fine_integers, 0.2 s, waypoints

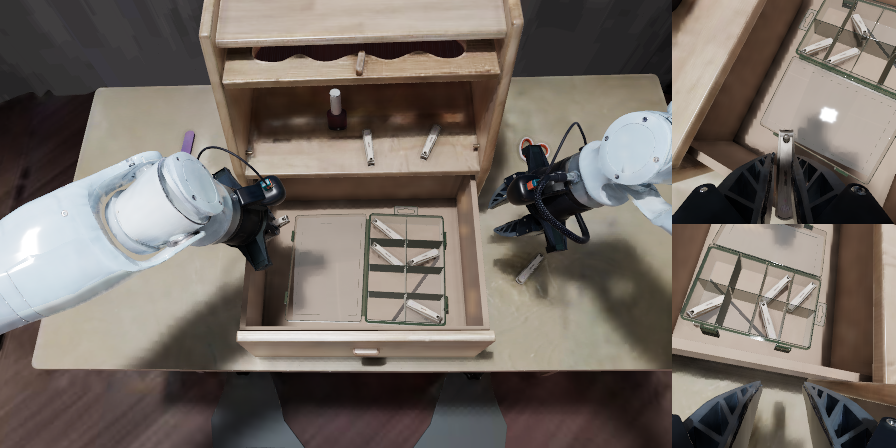R 462 -219 172, 6 44 -90, 97 17 15, 30. L 441 129 179, 30 -27 -91, -88 -45 -15, 13. Camera 150 -9 867, 39 5 -92, 2 -100 -5
46198,-21941,17202,-17953,-22160,-5655,3008,44105,12875,17882,25347,-16112,6227,1292

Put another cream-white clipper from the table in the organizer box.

46132,-23152,16568,-17190,-22778,-5265,3004,44621,9780,17969,25395,-15881,6623,0
